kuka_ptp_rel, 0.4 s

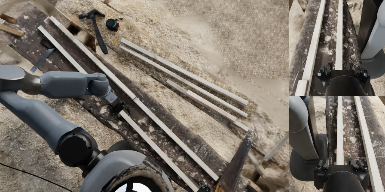R joints -137 19 59 127 10 -6 -41, 149 -229 45, 3 53 -85, 100 -10 -2, 47. L joints 148 -2 -75 -118 -19 2 44, 202 238 43, -6 -53 -85, -100 8 2, 48. Camera 123 46 1211, 20 16 -97, 63 -77 0

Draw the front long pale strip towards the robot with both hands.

R: PTP_REL {A1 -4.71, A2 10.22, A3 16.76, A4 3.48, A5 1.82, A6 2.37, A7 -14.21}
R: GRIP(69.8)
L: PTP_REL {A1 -4.57, A2 -9.25, A3 -8.06, A4 -2.17, A5 -0.50, A6 0.15, A7 15.24}
L: GRIP(70.3)
